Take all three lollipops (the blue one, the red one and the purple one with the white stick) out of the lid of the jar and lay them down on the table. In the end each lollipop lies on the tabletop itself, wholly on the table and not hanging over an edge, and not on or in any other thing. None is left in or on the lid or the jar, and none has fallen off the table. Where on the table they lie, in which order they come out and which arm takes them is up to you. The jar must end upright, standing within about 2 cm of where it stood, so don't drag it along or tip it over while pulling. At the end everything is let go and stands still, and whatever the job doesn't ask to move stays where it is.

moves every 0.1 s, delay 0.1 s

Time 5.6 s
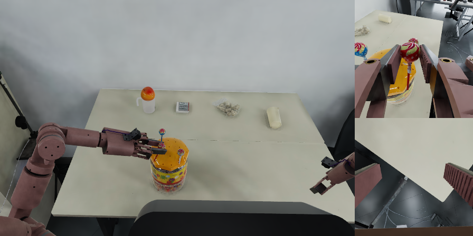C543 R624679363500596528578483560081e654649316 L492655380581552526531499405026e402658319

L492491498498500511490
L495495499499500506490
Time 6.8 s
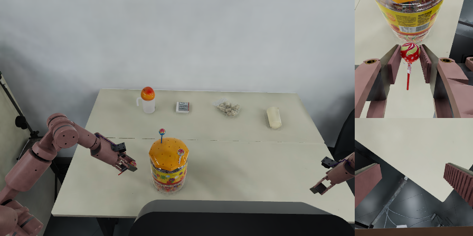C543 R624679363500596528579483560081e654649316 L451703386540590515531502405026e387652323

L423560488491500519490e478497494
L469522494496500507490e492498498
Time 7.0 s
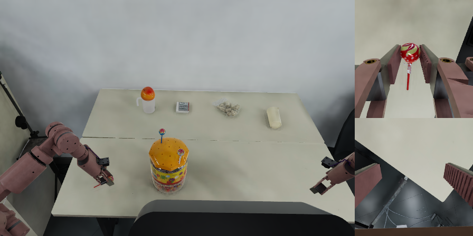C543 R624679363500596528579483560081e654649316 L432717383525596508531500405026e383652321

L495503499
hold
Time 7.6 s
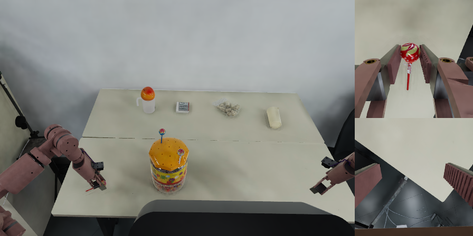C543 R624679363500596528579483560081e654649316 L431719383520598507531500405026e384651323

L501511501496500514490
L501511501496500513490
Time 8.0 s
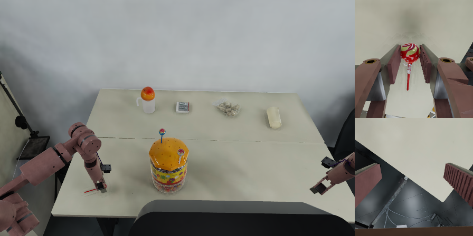C543 R624679363500596528579483560081e654649316 L431724383500600500532500405026e394647330

L501508501498501508490
L502505501
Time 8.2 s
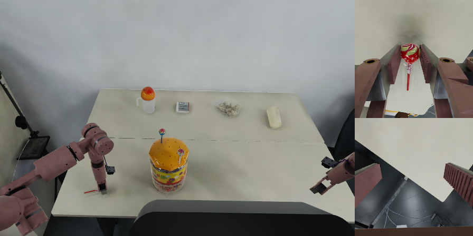C543 R624679363500596528579483560081e654649316 L431726383493600498531501405026e398646332

L500503500500500500522
L500501500500500500522
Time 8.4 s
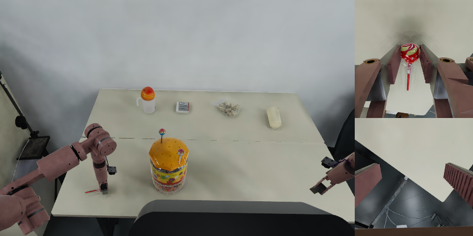C543 R624679363500596528579483560081e654649316 L431727383493600498531501405029e399646332

L500500500500500500517
hold
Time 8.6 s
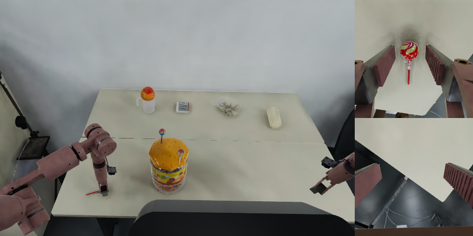C543 R624679363500596528579483560081e654649316 L431727383493600498531501405046e399646332

hold
hold
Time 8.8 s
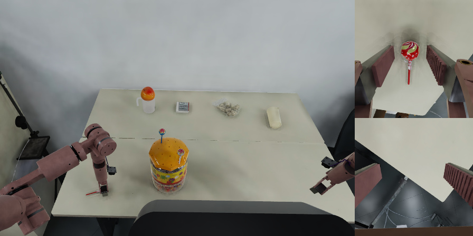C543 R624679363500596528579483560081e654649316 L431727383493600498531501405046e399646332

hold
L500494500
L500488500
L501488501502500493500
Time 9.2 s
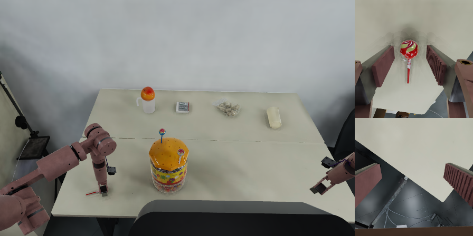C543 R624679363500596528579483560081e654649316 L431725383493600498531500405046e398646332

L502488501505500485500
L499489499506499483500
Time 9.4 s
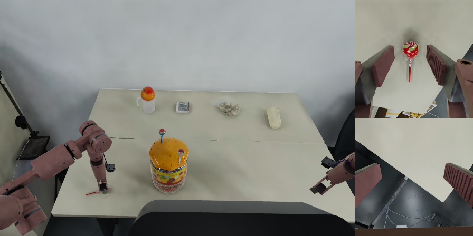C543 R624679363500596528579483560081e654649316 L432722383504600502531501405046e393648329

L499490499506499483500
L499490500505500482500
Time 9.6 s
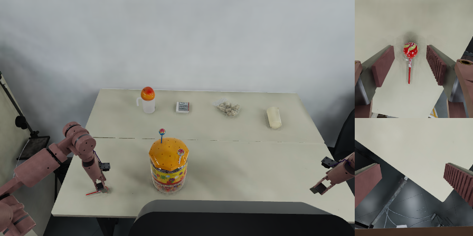C543 R624679363500596528579483560081e654649316 L432719383517598507531501405046e385650324

L498489500505500482500
L498494499503499491500
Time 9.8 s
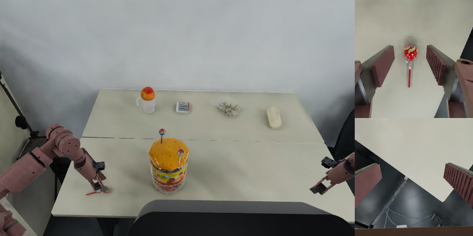C543 R624679363500596528579483560081e654649316 L432717384531594511531500405046e379652319

L498500499
hold
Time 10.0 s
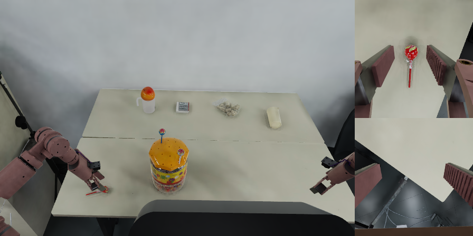C543 R624679363500596528579483560081e654649316 L432717383532594511532500405046e378653318

hold
hold
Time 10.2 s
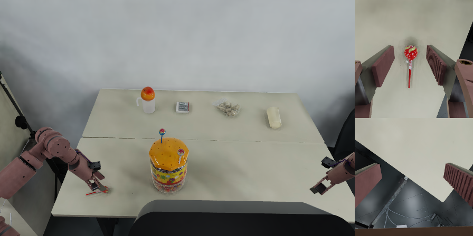C543 R624679363500596528579483560081e654649316 L432717383532594511532500405046e378652318

L507494504500501498500e502498503
L525477516501502492500e510493513
L549454529503504484500e519486524
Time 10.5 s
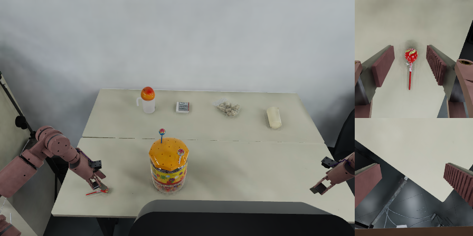C543 R624679363500596528579483560081e654649316 L436713386536593510530499405046e381651321

L568431536504506478500e526478533
L578412536505508475500e531471536
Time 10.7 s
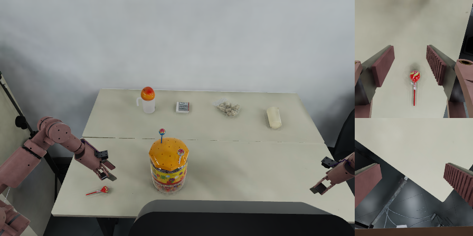C543 R624679363500596528579483560081e654649316 L450699393551585511525497403046e386647327

L580399530507510474500e532467535
L573398521507510475500e530467529
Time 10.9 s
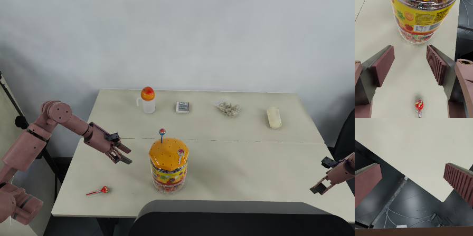C543 R624679363500596528579483560081e654649316 L468679399567573510517497402046e392641334

L556413512505508480500e524471522
L534444505503505487500e515481513
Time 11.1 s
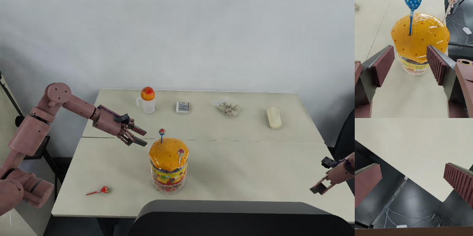C543 R624679363500596528579483560081e654649316 L480659402579561508511499401046e397635338

L513478501502502495500e506493504
L502496500
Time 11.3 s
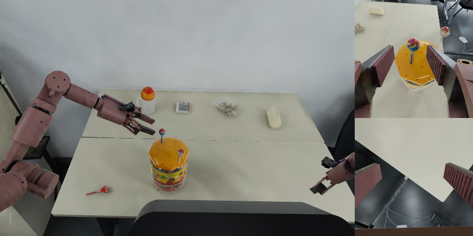C543 R624679363500596528579483560081e654649316 L484654402582557507509500400046e399632340

hold
hold
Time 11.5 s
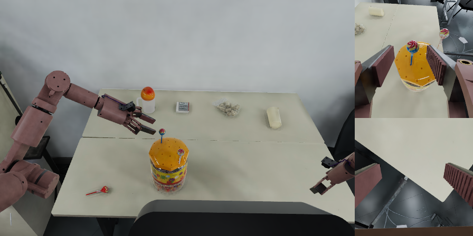C543 R624679363500596528579483560081e654649316 L484654402581557508509500400046e399632340

hold
L504503500500500494500
L509505499500500489500
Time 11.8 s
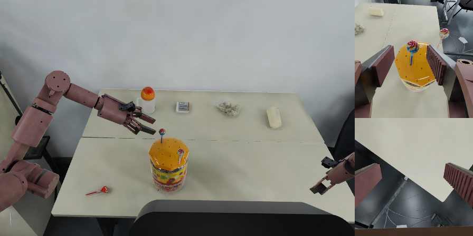C543 R624679363500596528579483560081e654649316 L484654403583555508509501400046e399634339

L509508498500500487500
L509508499501500486500
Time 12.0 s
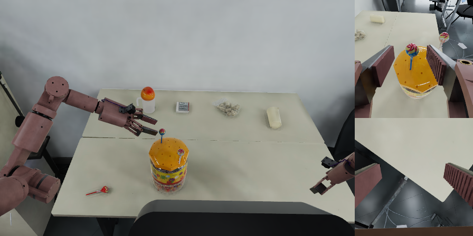C543 R624679363500596528579483560081e654649316 L487655402588546508508500400046e399638337

L509508499500500487500
L510507499500500487500
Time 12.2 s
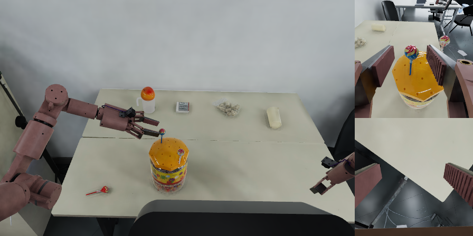C543 R624679363500596528579483560081e654649316 L488657402592537508508500400046e400642334

L509507500500500486500
L509508500500500487500
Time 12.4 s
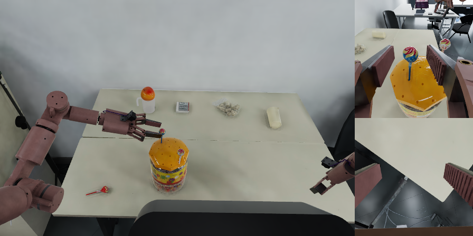C543 R624679363500596528579483560081e654649316 L490658402596527508508500400046e402644333

L508506501500499493494
L506505500499499498494
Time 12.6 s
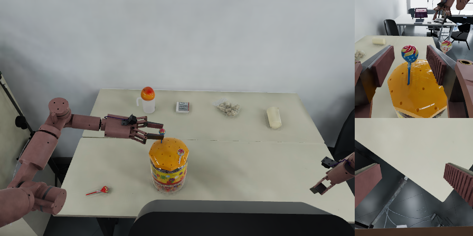C543 R624679363500596528579483560081e654649316 L492660402597522508508499400045e403645332

L503502500500500500467
L501501500500500500471
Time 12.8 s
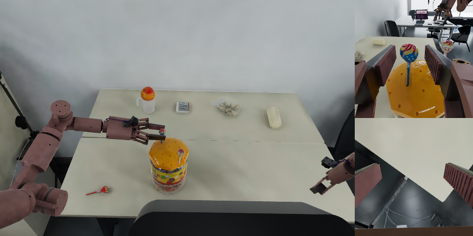C543 R624679363500596528579483560081e654649316 L493660402597521508509499400031e404646331

L500500500500500500481
L500500500500500500487
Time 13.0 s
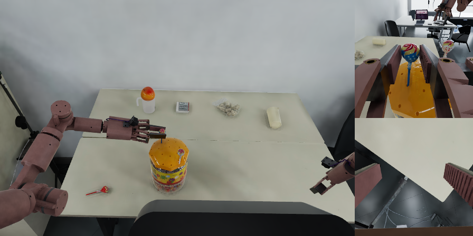C543 R624679363500596528579483560081e654649316 L493660402597521508509499400026e404646331

L500500500500500500487
L500500500500500500487
L500494500
L500488500
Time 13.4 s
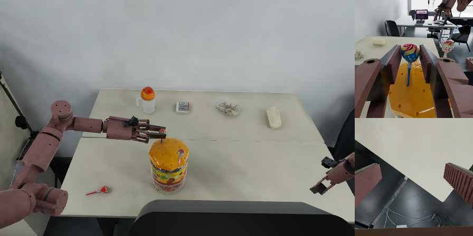C543 R624679363500596528579483560081e654649316 L493660402597521509509499400026e404646331

L500486500
L500486500
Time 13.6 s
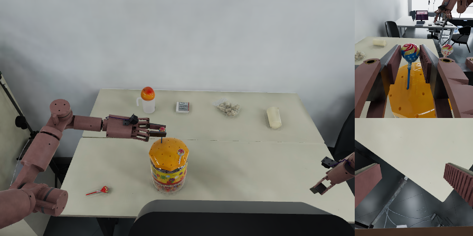C543 R624679363500596528579483560081e654649316 L493657402597521509509499400026e404646331

L500487500
L500486500
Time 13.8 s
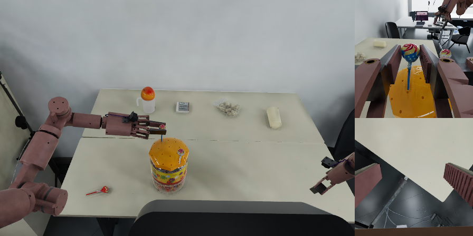C543 R624679363500596528579483560081e654649316 L493654402597521509509499400026e403645332

L499490500499500508490
L498495500499500516490
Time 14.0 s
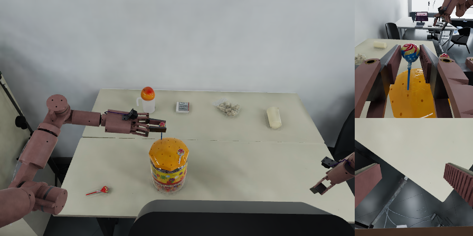C543 R624679363500596528579483560081e654649316 L493652402596526508509497400026e403643333

L497495500500501519490
L495494500499501519490
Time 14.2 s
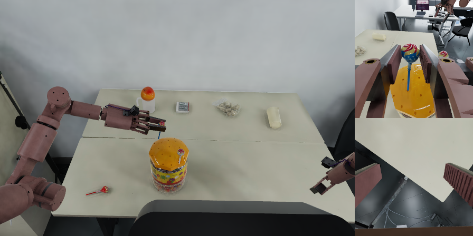C543 R624679363500596528579483560081e654649316 L492651402590543507509498400026e402638337

L493493500499500519490
L492494500500500519490
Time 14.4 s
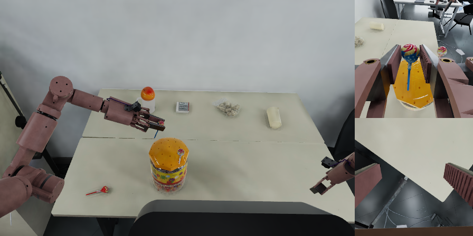C543 R624679363500596528579483560081e654649316 L491650402585552507509498400026e402633340

L496496501500501511490
L499497501501501503490
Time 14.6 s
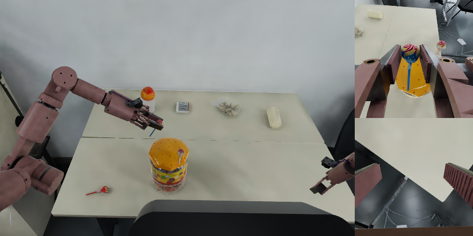C543 R624679363500596528579483560081e654649316 L490648402580560506509499400026e403629342

hold
hold
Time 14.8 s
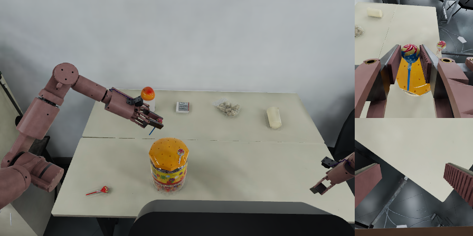C543 R624679363500596528579483560081e654649316 L490648402580560507509499400026e403627343

hold
hold
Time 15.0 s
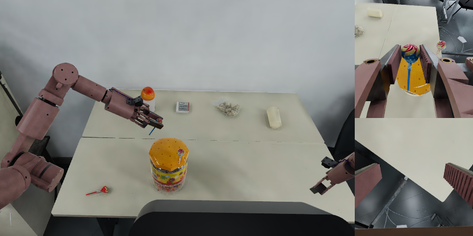C543 R624679363500596528579483560081e654649316 L490648402580560507509499400026e403628343

L488524504499498505490e496504498
L453581510498496519490e485512494
L408638507497497534490e474521488
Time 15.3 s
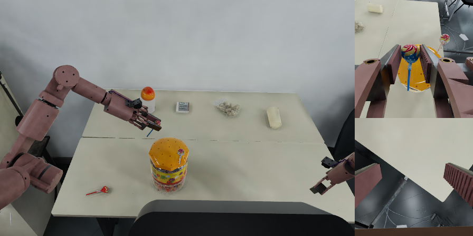C543 R624679363500596528579483560081e654649316 L481663404572569508511500401026e400630342

L435592500498498523490e482515491
L422590489497500524490e480516488
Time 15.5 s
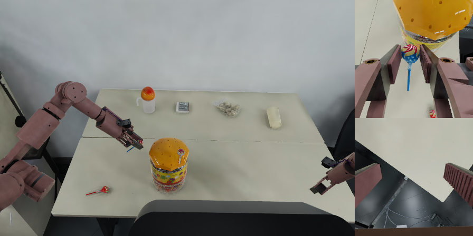C543 R624679363500596528579483560081e654649316 L464688404555583507513500401026e395633340

L391608480496503532490e476517486
L427569481495502521490e484511490
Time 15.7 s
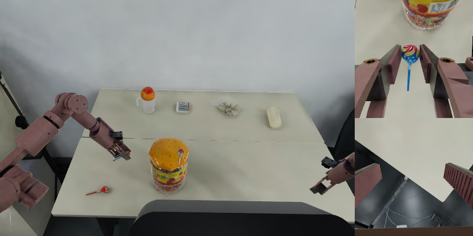C543 R624679363500596528579483560081e654649316 L441711400534594504511500401026e392636337

L462531489498502511490e492505495
L480515495500501506490e495503497
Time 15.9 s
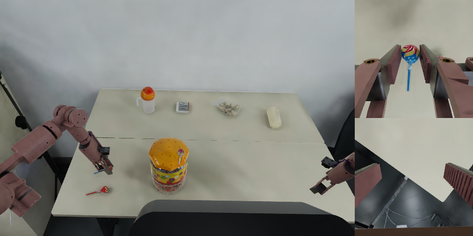C543 R624679363500596528579483560081e654649316 L434716399528596503509501400026e389638336

L493507497
hold
